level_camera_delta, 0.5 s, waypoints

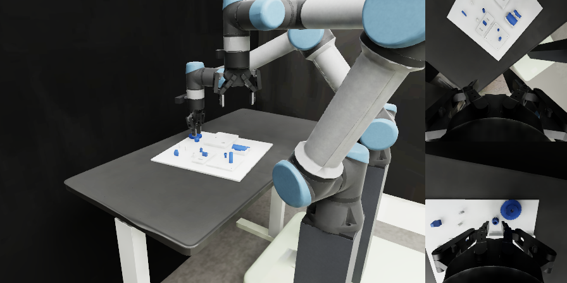R -74 471 1331, 1 100 0, 46 0 89, 32. L 74 239 931, 3 100 -3, 98 -2 22, 85. Camera 527, 0 37 93, 100 0 0

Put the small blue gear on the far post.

R502519499500500500501 L500500500
